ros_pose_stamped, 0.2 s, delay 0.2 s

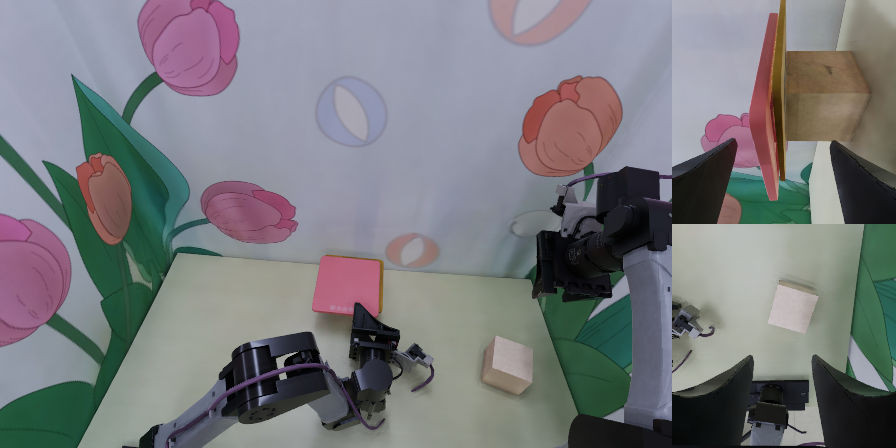R 272 -360 304, 44 0 -90, -4 -100 -1, 49. L 323 -36 81, 100 -3 -1, -1 2 -100, 78. Camera -103 -6 815, 70 5 -71, 8 -100 1
right_pose: {position: {x: 0.2721, y: -0.3602, z: 0.3044}, orientation: {x: -0.974, y: 0.019, z: -0.224, w: 0.003}}
right_gripper: {position: 0.0492}
left_pose: {position: {x: 0.3235, y: -0.0357, z: 0.0812}, orientation: {x: -0.490, y: 0.514, z: -0.501, w: 0.495}}
left_gripper: {position: 0.0776}

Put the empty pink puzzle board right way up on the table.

right_pose: {position: {x: 0.2723, y: -0.3600, z: 0.3046}, orientation: {x: -0.974, y: 0.019, z: -0.224, w: 0.003}}
right_gripper: {position: 0.0497}
left_pose: {position: {x: 0.3174, y: -0.0342, z: 0.0936}, orientation: {x: -0.492, y: 0.509, z: -0.507, w: 0.492}}
left_gripper: {position: 0.0781}
